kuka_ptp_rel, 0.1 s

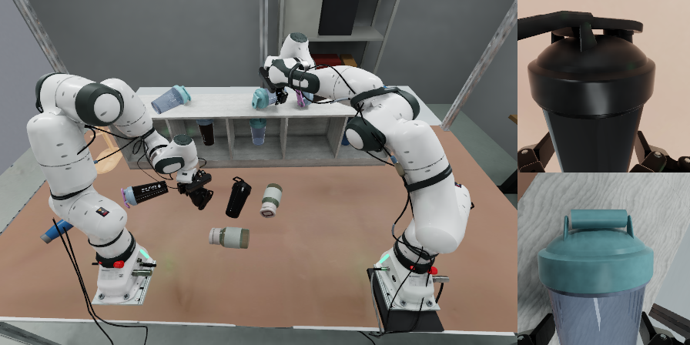R joints 53 39 -28 -64 21 127 -98, 698 -36 368, 39 26 -88, 72 51 47, 89. L joints -26 11 1 -154 34 167 82, 372 346 33, 11 9 -99, -66 75 0, 85. Camera -441 -3 967, 71 2 -70, 2 -100 -1

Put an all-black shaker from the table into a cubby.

R: PTP_REL {A1 0.02, A2 -0.02, A3 0.00, A4 -0.05, A5 -0.01, A6 0.02, A7 0.01}
R: GRIP(88.4)
L: GRIP(85.3)
